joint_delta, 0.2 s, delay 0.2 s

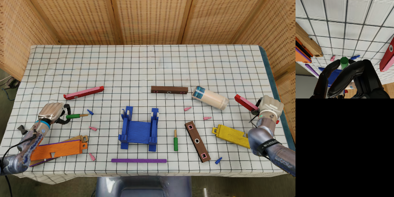R joints 40 -74 17 -72 7 51 -51, 462 -513 88, 29 32 -90, 75 -66 1, 15, tips -20 101 105, -40 117 133, -40 85 90, -52 87 72, -66 87 59. L joints -38 -75 -4 -80 48 41 12, 426 347 61, -1 -56 -83, 99 8 -7, 17, tips 14 97 106, 39 114 134, 33 85 81, 45 87 64, 61 89 53. Camera 204 -32 850, 37 1 -93, 1 -100 -1

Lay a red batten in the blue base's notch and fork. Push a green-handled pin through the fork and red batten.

R455573499395362458538485i500500500 L389541514411352468583483t500500500
